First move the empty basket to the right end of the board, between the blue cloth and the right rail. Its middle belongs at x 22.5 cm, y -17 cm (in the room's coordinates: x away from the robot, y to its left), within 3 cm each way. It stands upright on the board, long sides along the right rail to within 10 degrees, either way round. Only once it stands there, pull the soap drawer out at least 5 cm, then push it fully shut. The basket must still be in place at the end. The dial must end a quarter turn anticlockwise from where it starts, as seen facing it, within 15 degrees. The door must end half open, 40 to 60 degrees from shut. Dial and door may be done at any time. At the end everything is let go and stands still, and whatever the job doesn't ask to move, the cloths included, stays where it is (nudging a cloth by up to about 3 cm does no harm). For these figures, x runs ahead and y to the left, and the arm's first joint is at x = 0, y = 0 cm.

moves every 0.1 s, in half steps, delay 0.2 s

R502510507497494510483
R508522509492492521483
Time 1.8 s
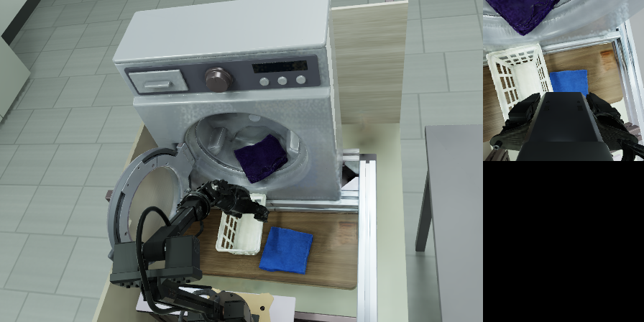C551 R460693365532592524411521540056

R515530513488496528491
R517532513487496530500
R514536515487494530500
R512536514489494530500
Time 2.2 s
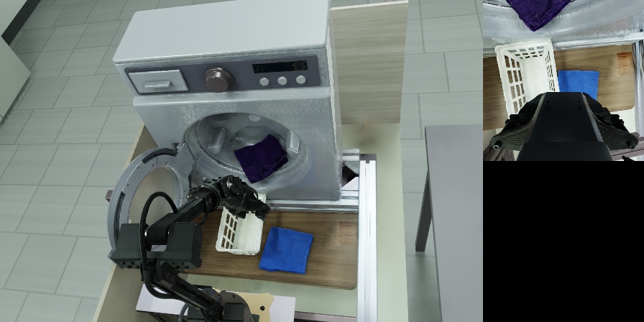C551 R460697367515597520404510527040

R511522505492500519500
R509520498491500516500
R502522501490496520500
R504526499488500519500
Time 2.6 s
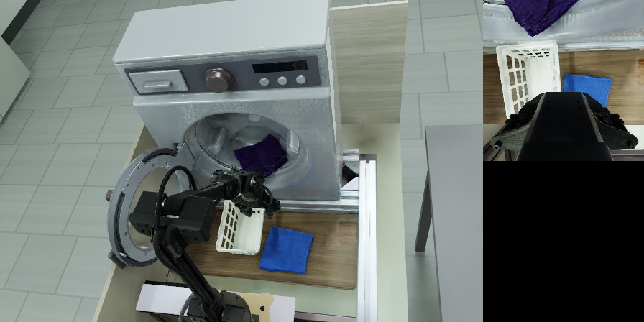C551 R461703371499599515402496519040

R503516497492502512500
R502512494495502511500
R499512496494500513500
R500516494492502514500
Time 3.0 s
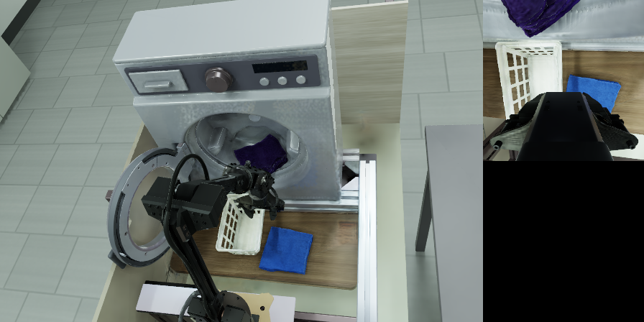C551 R461707372489599510402488515040

R499516496492500514500
R499514496494500515500
R500510494494502513500
R502504492496504507500
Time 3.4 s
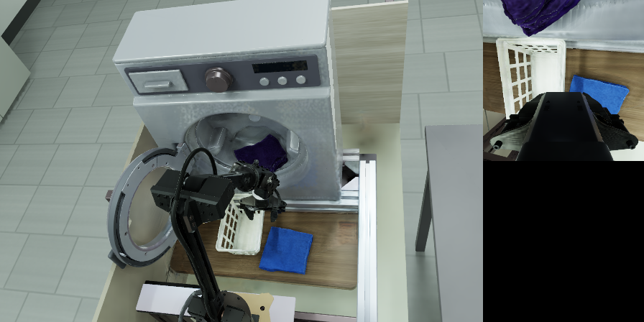C551 R461710373481598506402481511040

R504500495497506503500
R502500494497506503500
R502500494497506503500
R500500492497506503500
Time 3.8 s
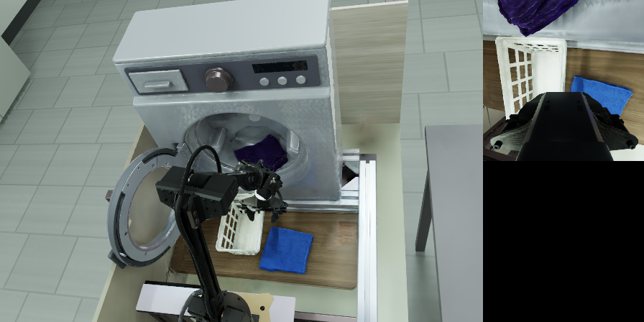C551 R461710373479598505403478510040

R500500494
hold
hold
hold
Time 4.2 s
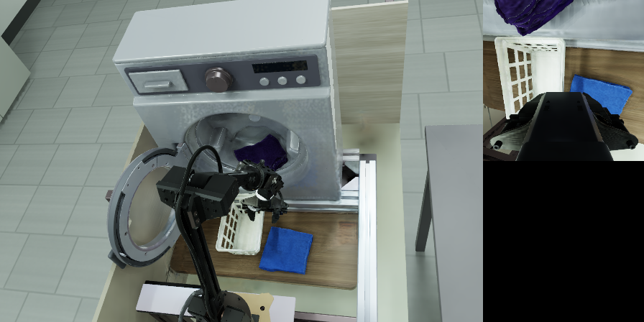C551 R461710372478597504403478511040

hold
R494518500500500500494
R487534500500500500494
R486544498498500499494
R486542498
R486532498500496500492
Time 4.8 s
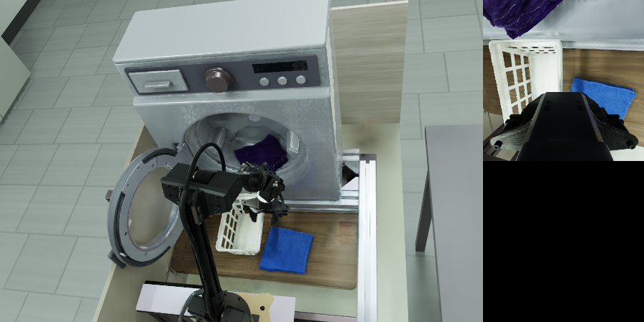C551 R461714373477597505404477515034

R490522499500496500494
R494512500501496498472
R494506498501496498474
R496502501501496498488
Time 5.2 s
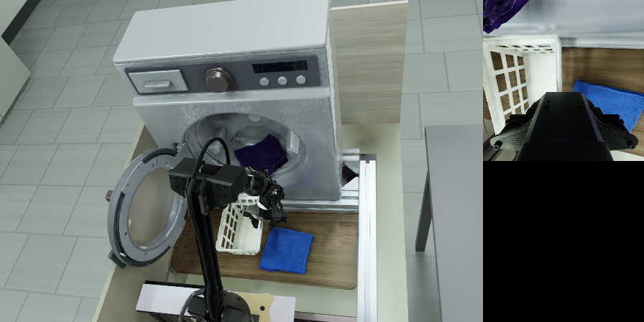C551 R459719372476597505404476515020

R496504499501496498494
R498502499501498498494
R498502499501498498494
R498490501
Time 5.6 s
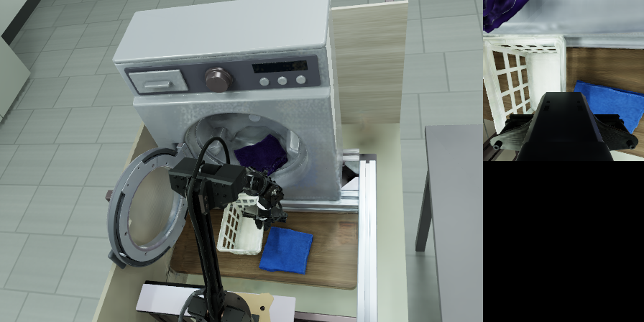C551 R459719372476597505404476515007

R498476499
R502466499
R509462498
R520460497
R526456495
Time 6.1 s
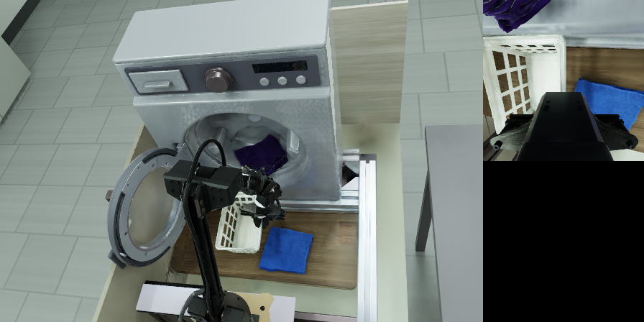C551 R459716372477597505404476514007

R522472496
R511488499
R506494502
R506494502
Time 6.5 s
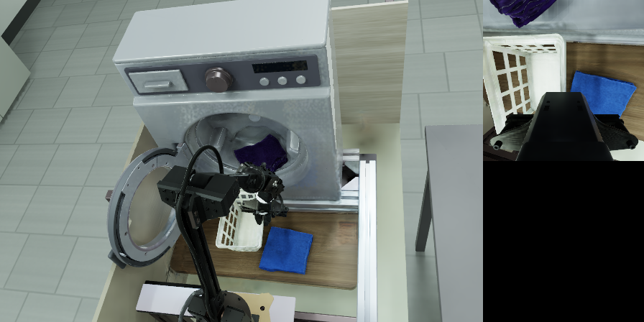C551 R461711371476597503404476513007

R506494500
R504494499
R504496501
R502498501
hold
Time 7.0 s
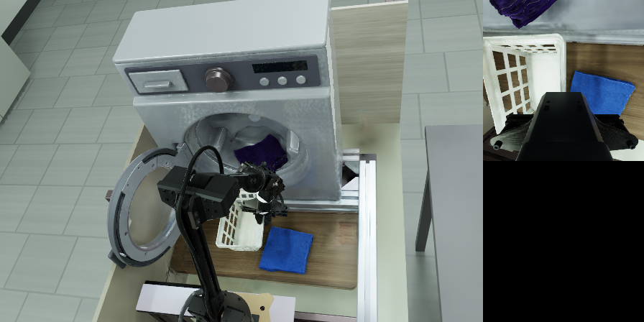C551 R461711371476597503404476513007

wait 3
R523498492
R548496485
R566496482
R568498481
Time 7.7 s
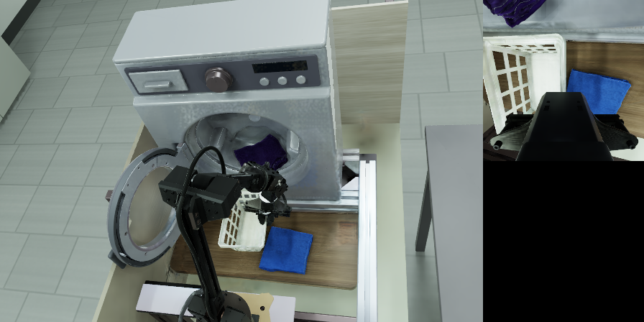C551 R464710370476597503404476514007

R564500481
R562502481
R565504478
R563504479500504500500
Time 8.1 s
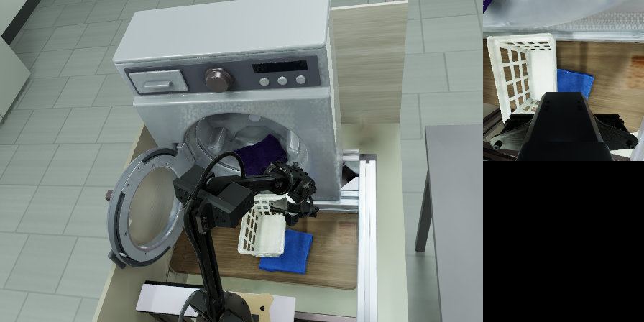C551 R478708366477597505404477514000

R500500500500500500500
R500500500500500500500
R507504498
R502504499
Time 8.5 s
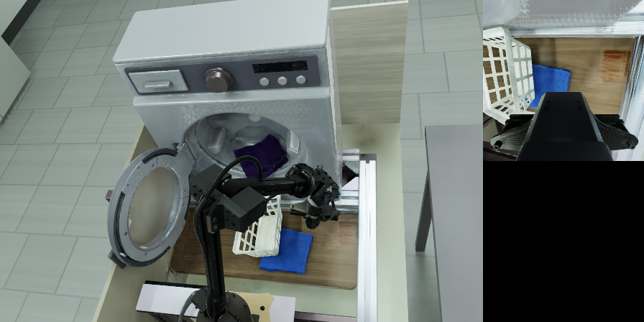C551 R487708364478597505404477516000

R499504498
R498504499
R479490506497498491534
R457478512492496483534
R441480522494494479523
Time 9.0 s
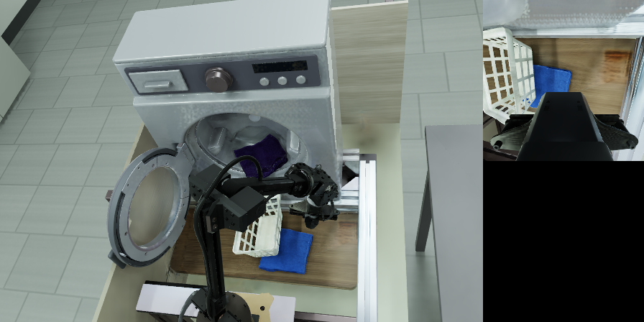C551 R487708364478598505404478517005

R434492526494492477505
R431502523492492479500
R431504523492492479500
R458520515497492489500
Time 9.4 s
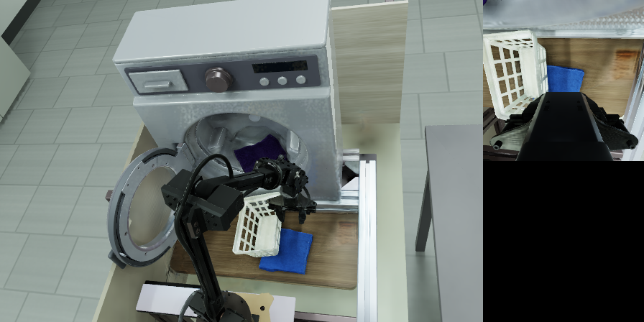C551 R478705367490600499402491517033

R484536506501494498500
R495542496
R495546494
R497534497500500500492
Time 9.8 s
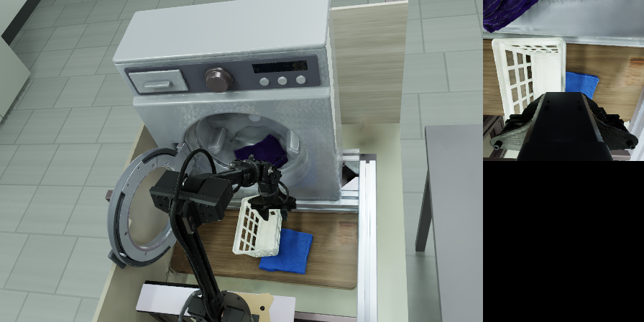C551 R469709370500600496401501513033

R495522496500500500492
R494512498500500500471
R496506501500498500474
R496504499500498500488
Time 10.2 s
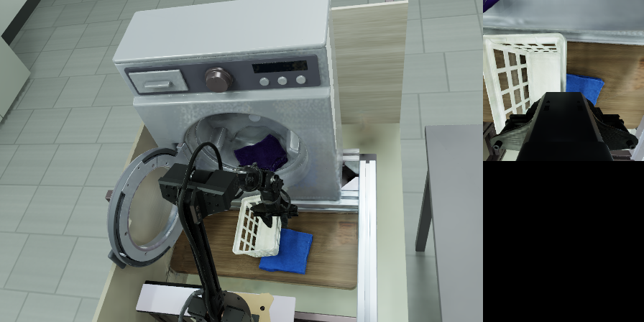C551 R469714369500600496401501513019

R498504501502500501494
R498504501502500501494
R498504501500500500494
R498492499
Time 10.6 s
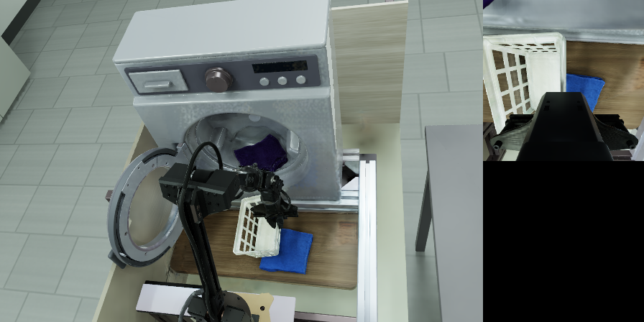C551 R469714369500600496401501513007

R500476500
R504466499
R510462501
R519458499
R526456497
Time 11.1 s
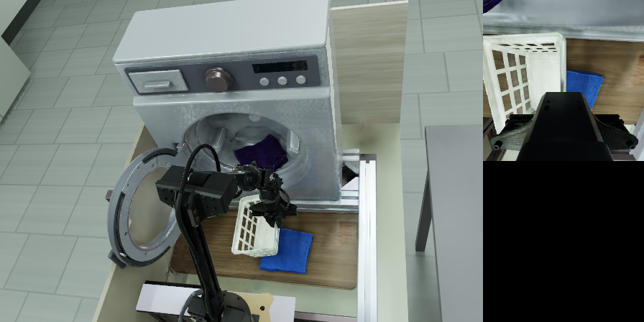C551 R468712368499600494401500513007

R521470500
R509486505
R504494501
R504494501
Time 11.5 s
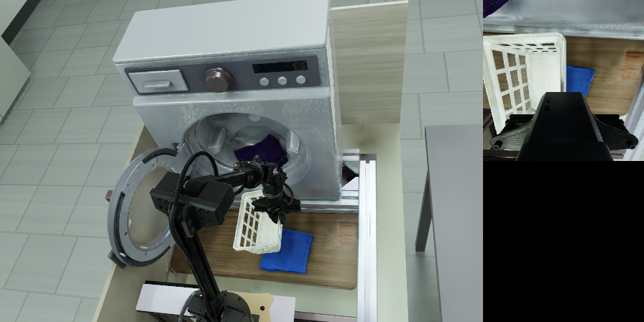C551 R471706367499600494401500513007

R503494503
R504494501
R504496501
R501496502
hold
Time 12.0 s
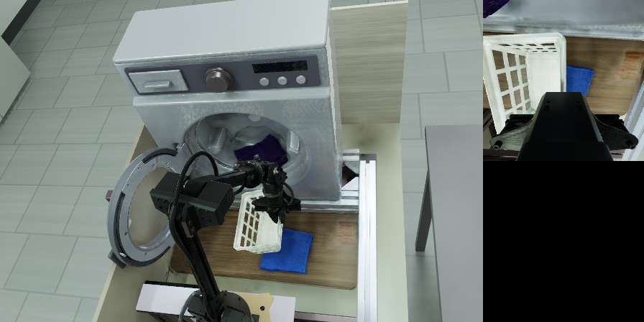C551 R471706368499600494401500513007

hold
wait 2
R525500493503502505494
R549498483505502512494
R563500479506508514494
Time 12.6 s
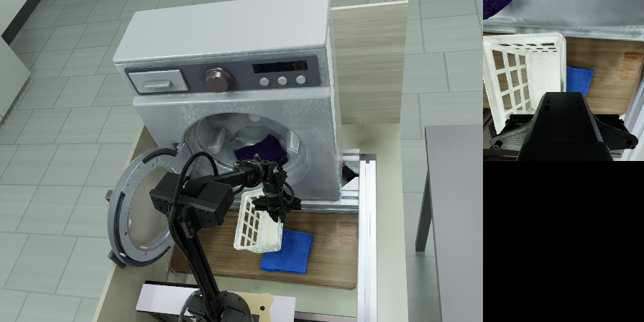C551 R472705367499600494401500511007

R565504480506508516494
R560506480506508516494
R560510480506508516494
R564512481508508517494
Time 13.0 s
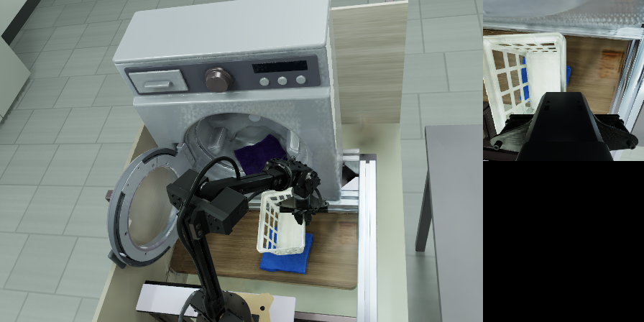C551 R486704364491600498401491511007

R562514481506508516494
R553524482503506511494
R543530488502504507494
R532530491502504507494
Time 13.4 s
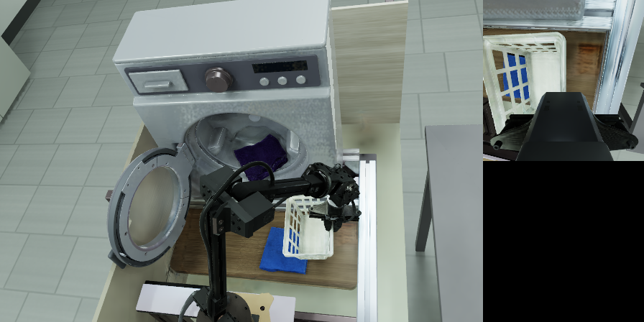C551 R499706359481598502403481513007

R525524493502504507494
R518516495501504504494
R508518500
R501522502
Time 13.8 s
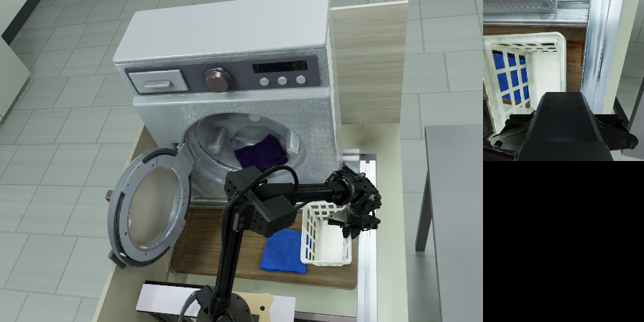C551 R506711357479598503403479513007

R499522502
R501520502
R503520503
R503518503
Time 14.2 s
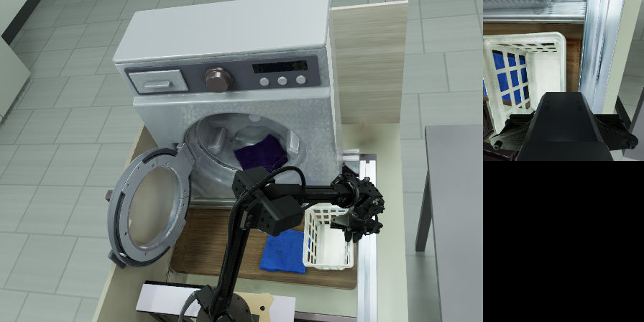C551 R506714356477597502404477513007

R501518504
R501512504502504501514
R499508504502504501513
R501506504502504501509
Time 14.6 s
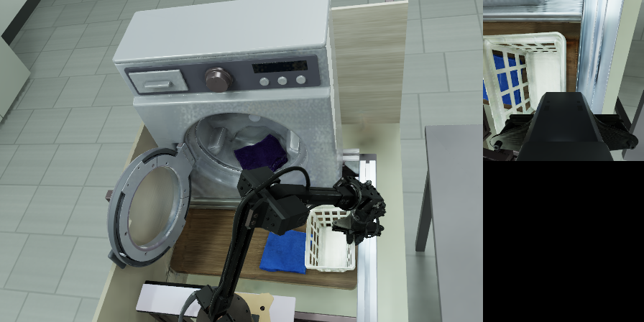C551 R507717356477597502404477513008

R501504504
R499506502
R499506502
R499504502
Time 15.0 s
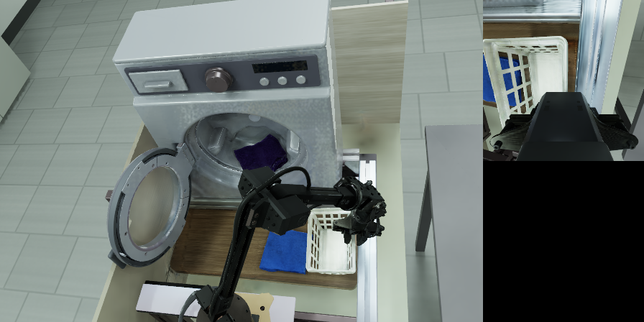C551 R507717356477597502404477514019

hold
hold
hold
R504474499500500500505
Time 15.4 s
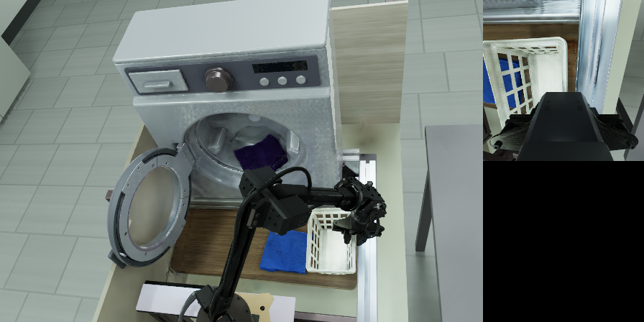C551 R507717356477597503404477514019

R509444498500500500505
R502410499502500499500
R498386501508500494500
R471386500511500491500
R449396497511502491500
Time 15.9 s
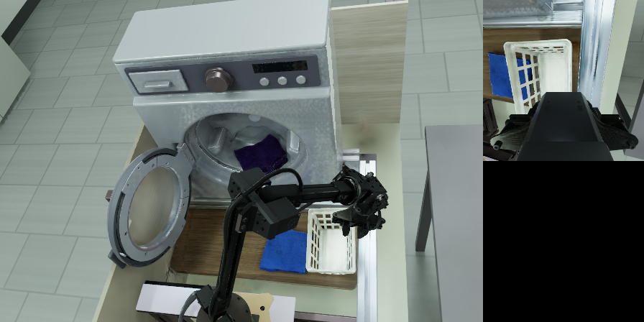C551 R507706357476597505404476514023

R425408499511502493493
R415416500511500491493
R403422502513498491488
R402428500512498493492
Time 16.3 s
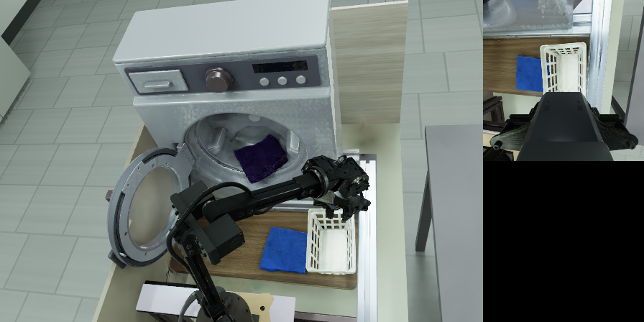C551 R499685356485598514403483516019

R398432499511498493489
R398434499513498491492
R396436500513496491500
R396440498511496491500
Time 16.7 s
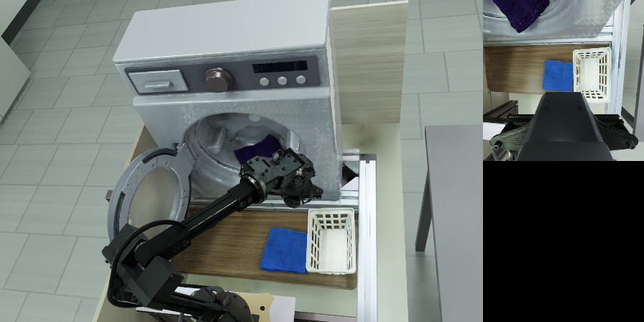C551 R480670357491597524402487517000

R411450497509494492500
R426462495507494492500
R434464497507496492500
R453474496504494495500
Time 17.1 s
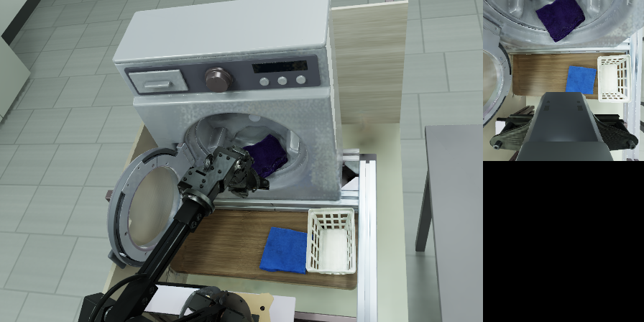C551 R460658357495594533402489517000

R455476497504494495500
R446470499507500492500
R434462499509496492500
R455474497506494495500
